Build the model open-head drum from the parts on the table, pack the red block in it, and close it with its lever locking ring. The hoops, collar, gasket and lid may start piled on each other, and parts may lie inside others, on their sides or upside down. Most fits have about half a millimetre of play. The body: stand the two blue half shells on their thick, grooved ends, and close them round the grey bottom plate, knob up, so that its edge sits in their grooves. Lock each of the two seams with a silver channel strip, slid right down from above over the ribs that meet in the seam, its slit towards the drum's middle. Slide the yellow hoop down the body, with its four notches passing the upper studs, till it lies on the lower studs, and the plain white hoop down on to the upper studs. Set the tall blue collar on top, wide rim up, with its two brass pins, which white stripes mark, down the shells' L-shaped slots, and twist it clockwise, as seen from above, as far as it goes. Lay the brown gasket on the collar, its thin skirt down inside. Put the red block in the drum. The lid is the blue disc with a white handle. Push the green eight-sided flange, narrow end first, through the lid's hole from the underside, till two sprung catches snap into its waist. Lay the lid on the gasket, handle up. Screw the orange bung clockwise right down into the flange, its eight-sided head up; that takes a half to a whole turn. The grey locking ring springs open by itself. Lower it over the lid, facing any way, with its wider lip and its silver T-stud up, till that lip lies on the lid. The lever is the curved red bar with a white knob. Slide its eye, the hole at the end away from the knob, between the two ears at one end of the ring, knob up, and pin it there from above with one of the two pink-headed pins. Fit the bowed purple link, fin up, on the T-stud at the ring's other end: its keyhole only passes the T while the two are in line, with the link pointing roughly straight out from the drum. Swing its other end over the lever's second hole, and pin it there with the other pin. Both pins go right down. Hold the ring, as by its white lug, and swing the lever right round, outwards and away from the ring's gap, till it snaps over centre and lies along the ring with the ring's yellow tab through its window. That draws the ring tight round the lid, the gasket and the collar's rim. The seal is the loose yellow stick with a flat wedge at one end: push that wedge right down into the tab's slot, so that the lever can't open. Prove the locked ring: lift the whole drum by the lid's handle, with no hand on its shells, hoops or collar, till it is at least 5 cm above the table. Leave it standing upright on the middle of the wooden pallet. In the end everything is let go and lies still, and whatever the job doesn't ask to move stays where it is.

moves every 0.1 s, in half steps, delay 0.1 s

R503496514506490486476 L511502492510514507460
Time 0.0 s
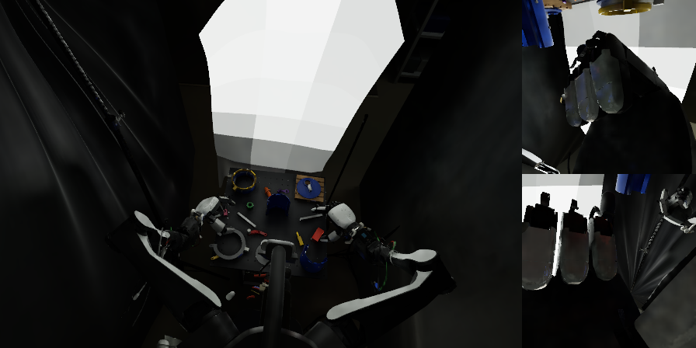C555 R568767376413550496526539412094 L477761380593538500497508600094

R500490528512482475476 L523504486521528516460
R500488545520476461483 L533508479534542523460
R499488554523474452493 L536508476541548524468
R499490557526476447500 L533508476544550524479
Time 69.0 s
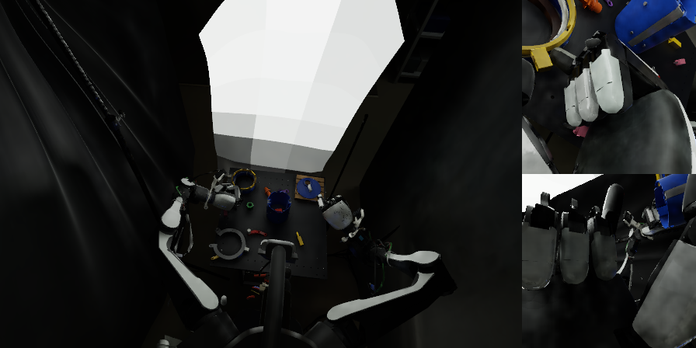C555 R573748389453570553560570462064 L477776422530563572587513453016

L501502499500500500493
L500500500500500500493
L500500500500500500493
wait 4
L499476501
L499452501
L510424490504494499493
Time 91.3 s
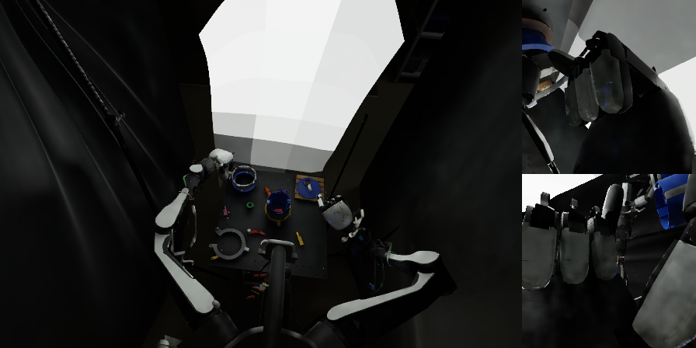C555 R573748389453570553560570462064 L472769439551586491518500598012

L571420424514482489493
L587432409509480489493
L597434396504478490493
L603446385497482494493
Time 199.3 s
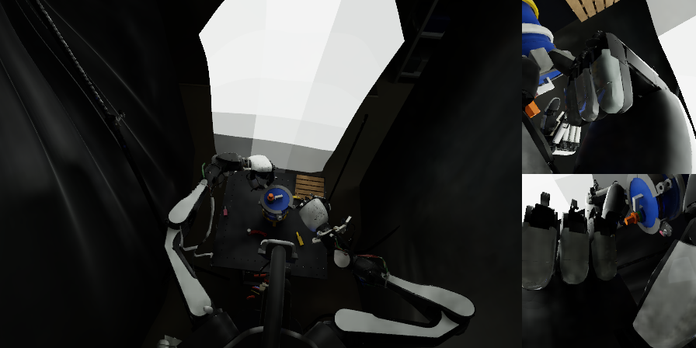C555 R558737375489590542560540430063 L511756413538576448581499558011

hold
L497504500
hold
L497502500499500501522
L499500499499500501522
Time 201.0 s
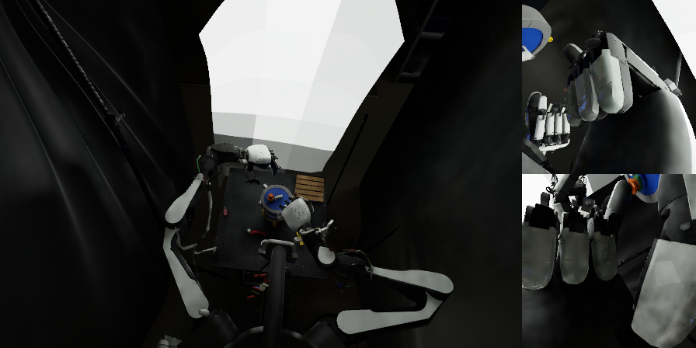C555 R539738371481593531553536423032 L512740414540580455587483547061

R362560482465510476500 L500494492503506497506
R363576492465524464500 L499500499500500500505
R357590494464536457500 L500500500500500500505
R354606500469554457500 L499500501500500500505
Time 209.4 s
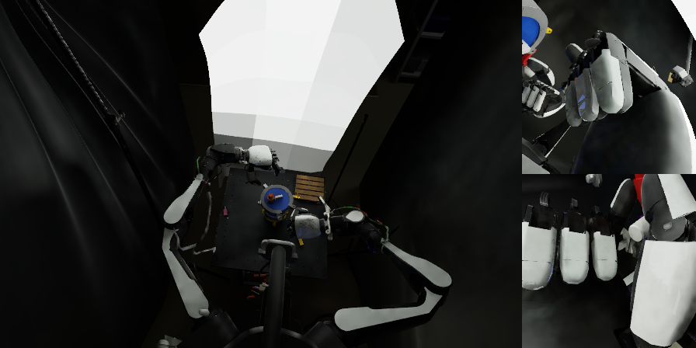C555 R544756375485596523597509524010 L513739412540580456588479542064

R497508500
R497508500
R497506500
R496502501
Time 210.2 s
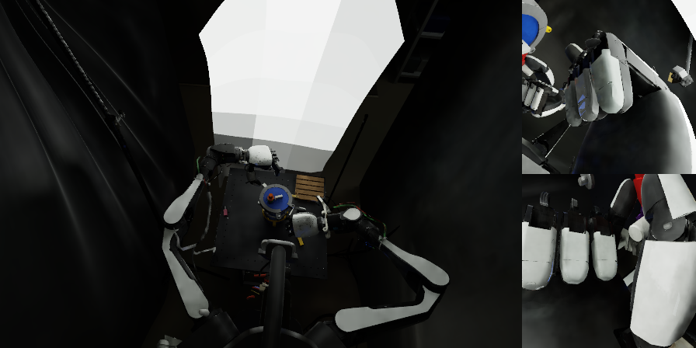C555 R543758375492598516597504522010 L513739412540580456588479542064

R479486515503496497494
R486498508
R490500504
R492498500
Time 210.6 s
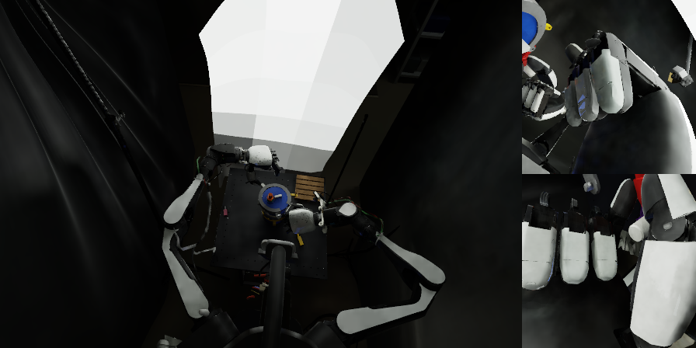C555 R542756378496599516597501523010 L513739412540580456588479542064

R493498499
R494498497
R493498499
R493498499
R494500497
hold
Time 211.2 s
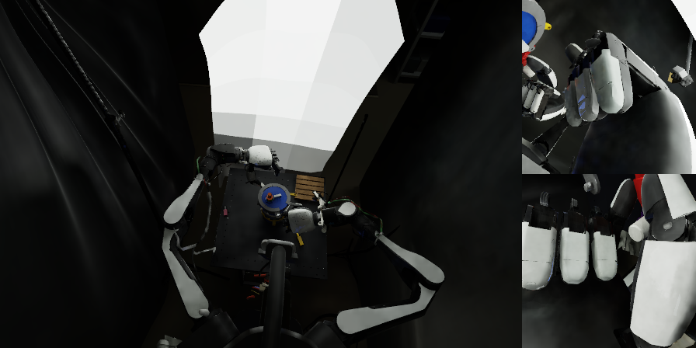C555 R541756378495599516597501523010 L513739412540580456588479542064

hold
hold
hold
R506502497508498506494
R511502494518496513494
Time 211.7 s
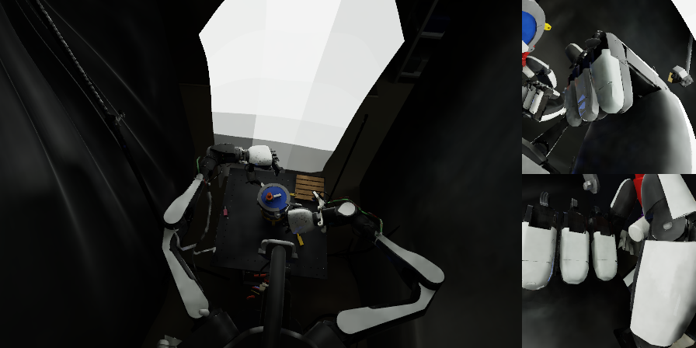C555 R541756378494598518597501524010 L513739412540580456588479542064

R517506489515500513494
R520510492504504504494
R517506497
R510500502
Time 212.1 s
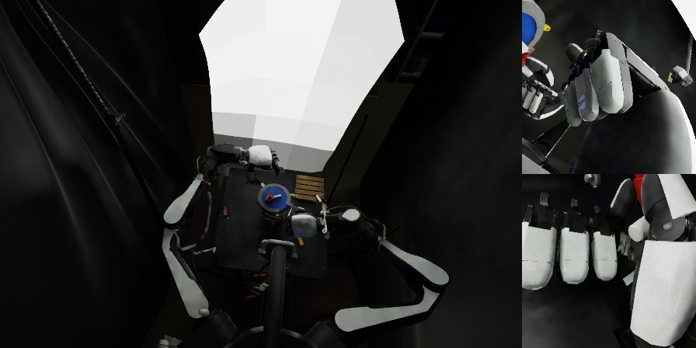C555 R542756377488596526596505526010 L513739412540580456588479542065

R507500501
R507500501
R507502501
R506500503
R504500501
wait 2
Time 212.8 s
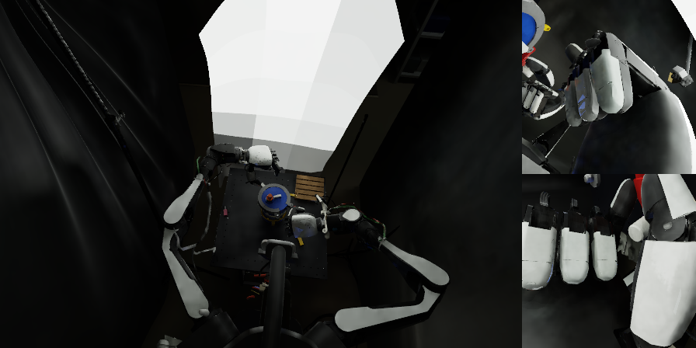C555 R542756377488596526596505526010 L513739412540580456588479542065

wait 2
R499500501497498503494
R496500501494494506494
R494498506496496504494
R493498507
R491500503
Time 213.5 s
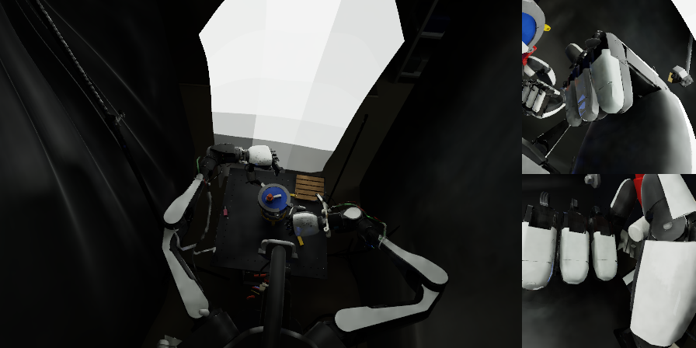C555 R542756377486596524596508527010 L513739412540580456588479542065

R493506501
R494508500
R494506500
R490500501
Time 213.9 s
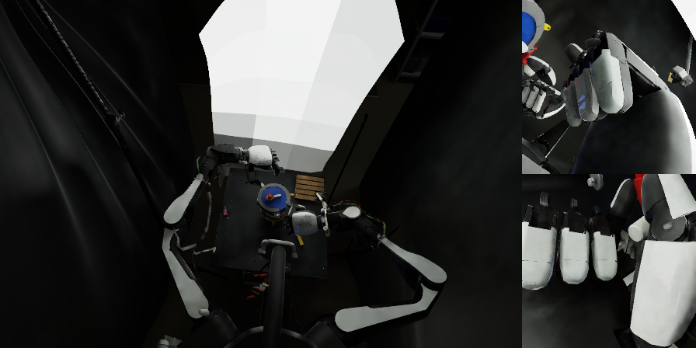C555 R541756378486596524596508527010 L513739412540580456588479542065

R489496503497498497494
R486492503492498489494
R486486506487498481494
R482488510493496487494
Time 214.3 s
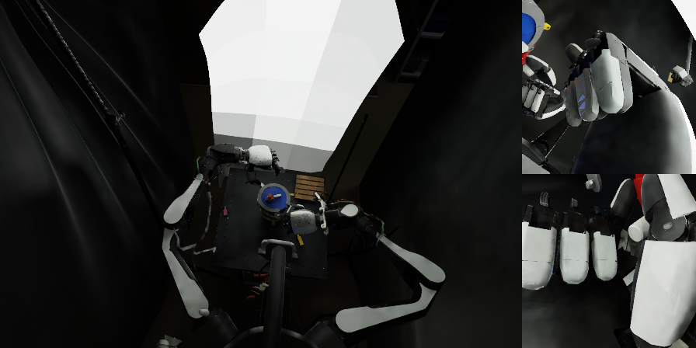C555 R541756378491598518597504525010 L513739412540580456588479542065

R476492512501496496494
R482498507
R489498503
R494498503
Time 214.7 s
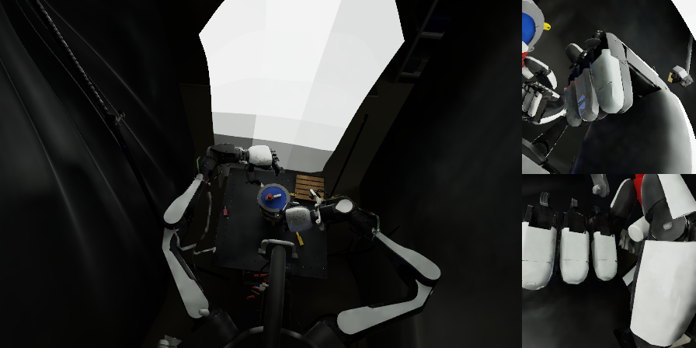C555 R538755379495599516596501526010 L513739412540580456588479542065

R497498503
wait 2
R503502500503494500494
R507508499504490499494
R507508499501494499494
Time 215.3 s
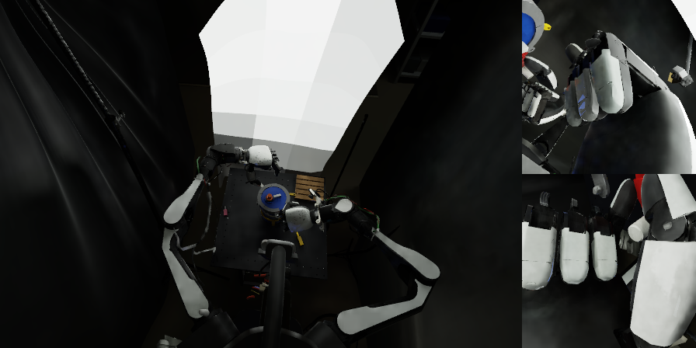C555 R538755380495598518596500529010 L513739412540580456588479542065

R503504497
hold
R500502497
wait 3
R499500499496500501494
R497498497494500506494
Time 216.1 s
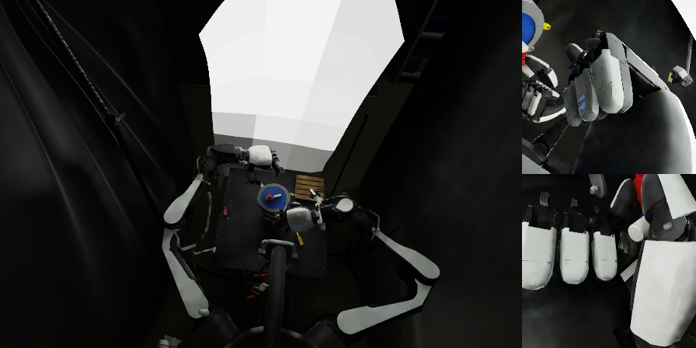C555 R539756380495598518595500530010 L513739412540580456588479542065

hold
hold
hold
hold
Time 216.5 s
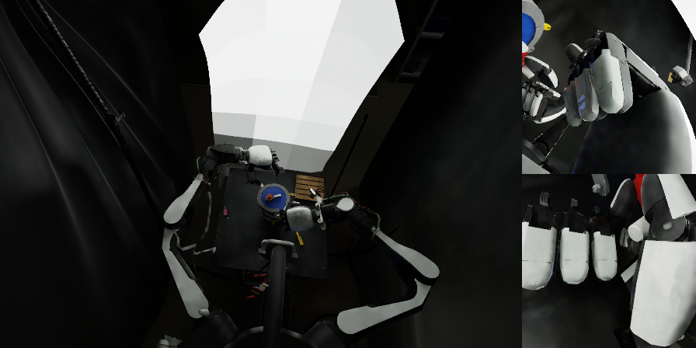C555 R539755380493598516595502530010 L513739412540580456588479542065

R500500500500500500526
R500500500500500500526
R500500500500500500519
R500500500500500500511
R500500500500500500508
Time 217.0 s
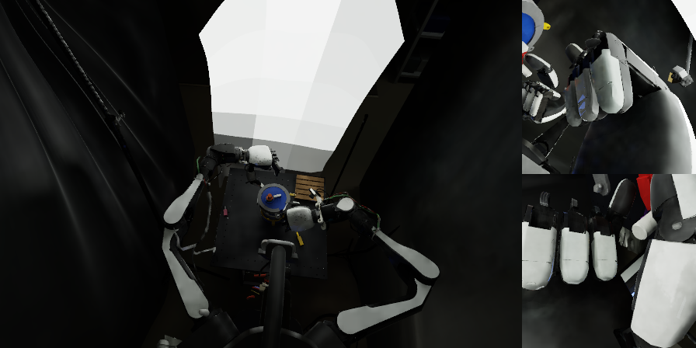C555 R539755380492598516595502530021 L513739412540580456588479542065

R500500500500500500506
R500502500500500500505
R500500500500500500505
hold
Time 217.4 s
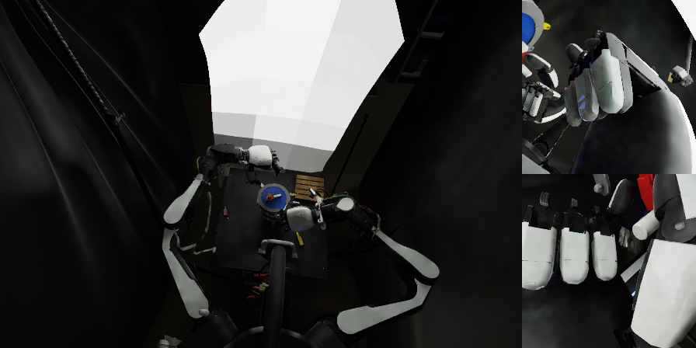C555 R539755380492598516595503530024 L513739412540580456588479542065

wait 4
R501474499501500499506 L492502494503488500500
R501450496501500499506 L486504489507478501500
R500416492506496503505 L475498469513466502500
R502402484504492504505 L468492453516460502500
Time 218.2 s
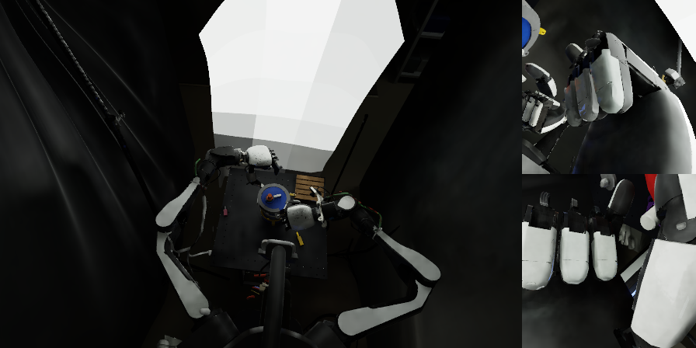C555 R539750379493599515595502530026 L513739412544582463584478550065

R509438446514470506500 L464484432520452500500
R514480411524450510500 L463478416521444499500
R521536398521452513500 L456476403521438499500
R523564413520462514500 L453474392520436500500
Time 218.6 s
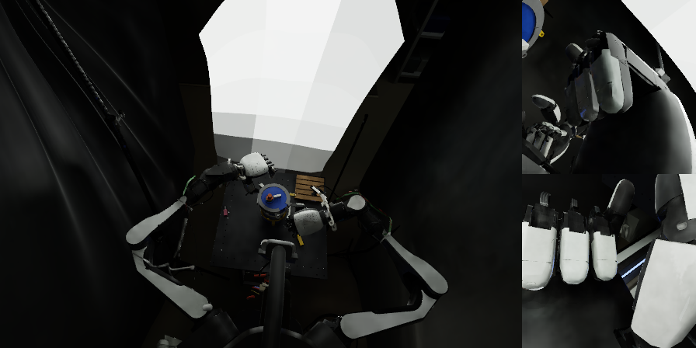C555 R538739369481595526585502552026 L508737404551584483568472568065

R526576435517476514500 L456478401517442500500
R525578448515484516500 L458480412513450502500
R520582455515490516500 L472488440506470500500
R520592458514494514500 L490496470500490500500
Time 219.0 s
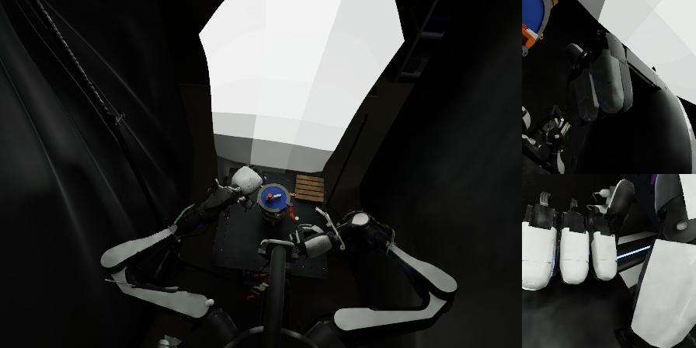C555 R541750357463584538573501569026 L502733391552585508545465582065

R523612463510500510500 L496502493
R519628465507504510500
R509620477
R496606487494504500500
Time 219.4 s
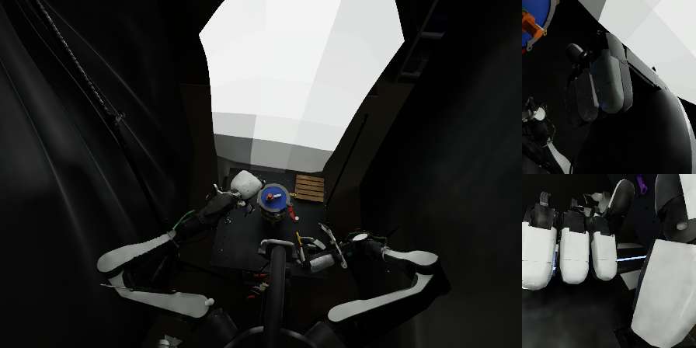C555 R545769351455576548572499569026 L502733388552585509543465583065

R486570500
R484548504
R490524504
R496510501
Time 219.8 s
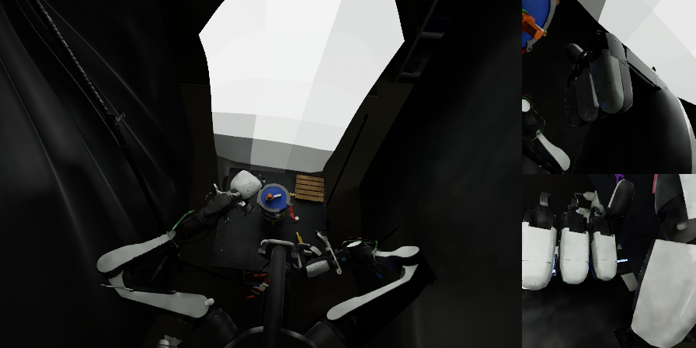C555 R543781352456576548573500568026 L501733388552585509543465583065

hold
hold
hold
R499510501
R494520503500498500500
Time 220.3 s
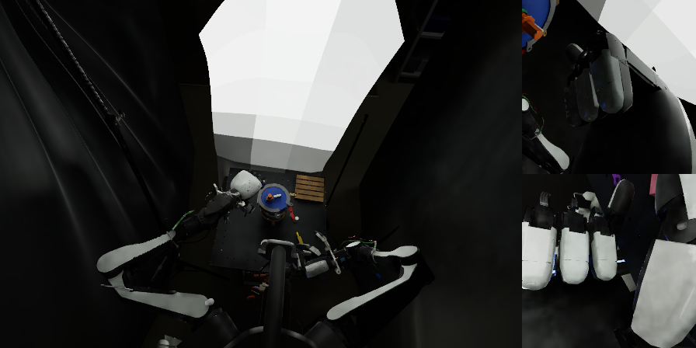C555 R543782352456576548573500568026 L501733388552585509543465583065

R493528504
R493528507
R493522504
R494516503
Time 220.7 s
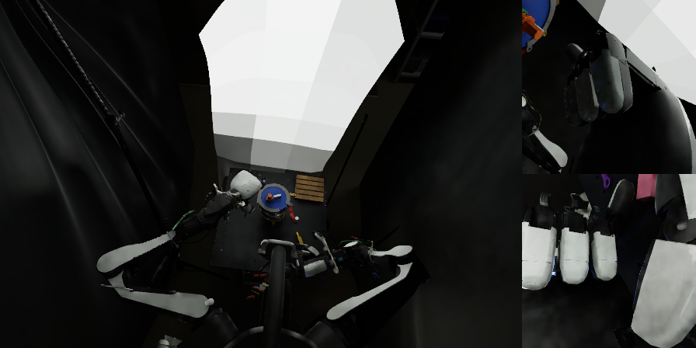C555 R542786354456576548573500568026 L501733388552585509543465583065

R496508499
R499504499
hold
hold
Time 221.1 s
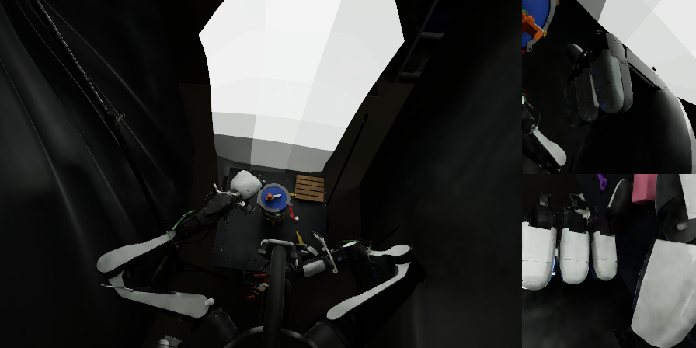C555 R541787354455576548573500569026 L501733388552585509543465583065

R499502499500500500470
R499502499500500500470
R499502499500500500482
R501500499500500500491
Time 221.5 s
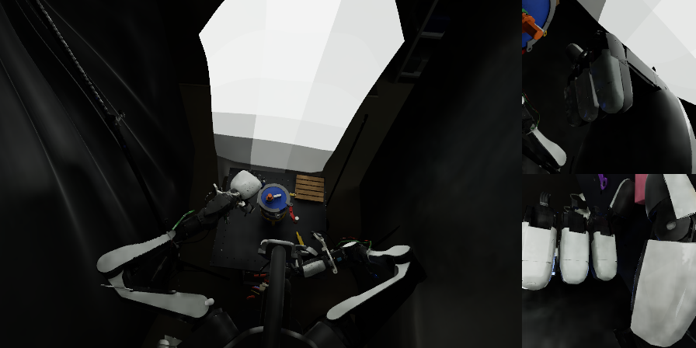C555 R541787354455576547572500569014 L501733388552585509543465583065

R501500499500500500491
R500500500499500499491
hold
hold
hold
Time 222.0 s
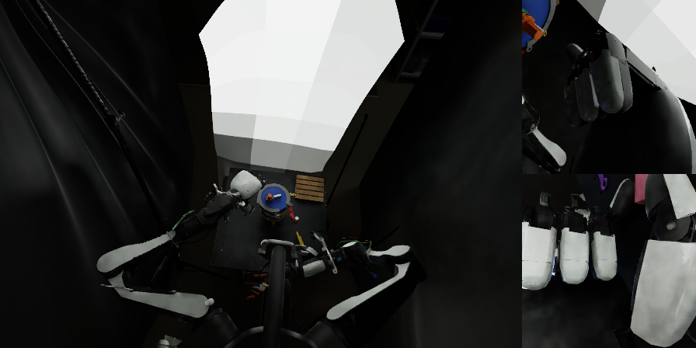C555 R541787354455576547573501569014 L501733388552585509543465583065

hold
R499474501
R499448501501500501491
R486408506501514504491
R473378512499530507491
